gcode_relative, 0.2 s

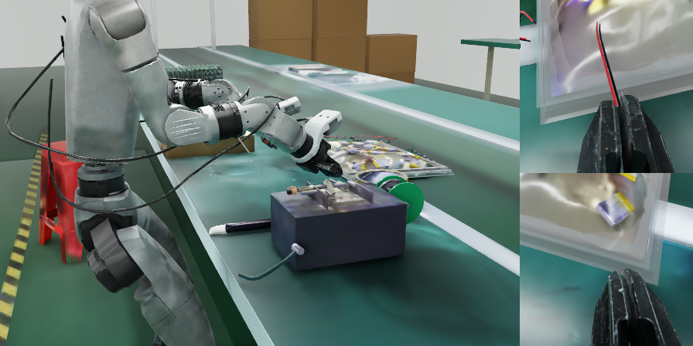R 395 -115 21, 76 24 -61, 32 -95 3, 0. L 396 91 16, 77 -15 -62, -21 -98 -2, 0. Camera -52 -1109 337, 27 92 -28, 96 -28 -2

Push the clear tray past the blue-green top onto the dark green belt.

T1 G91 G1 X-0.2 Y-0.1 Z-0.4
T2 G91 G1 X-0.8 Y0.6 Z1.7
